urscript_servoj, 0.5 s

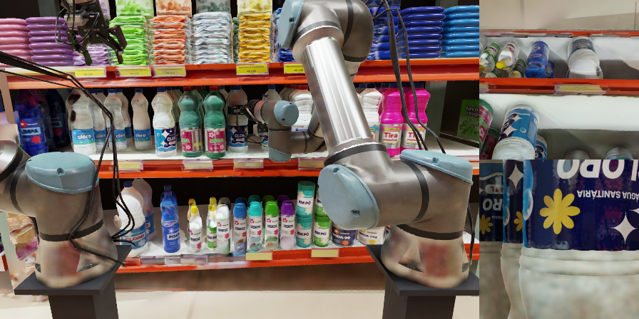R joints 104 -52 109 -237 -71 0, 655 40 170, 84 54 -1, -54 84 0, 65. L joints 72 -127 111 -103 -82 -16, 374 409 329, 50 -1 -87, -1 100 -2, 87. Camera -566 -7 270, 97 3 -24, 3 -100 -2
servoj([1.8133, -0.9041, 1.8985, -4.1313, -1.2418, -0.0005]) # right
rq_move(65) # right
servoj([1.2621, -2.2108, 1.9456, -1.8058, -1.4337, -0.2818]) # left
rq_move(1) # left

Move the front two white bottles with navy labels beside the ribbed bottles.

servoj([1.8202, -0.9337, 1.9311, -4.1340, -1.2834, -0.0006]) # right
rq_move(179) # right
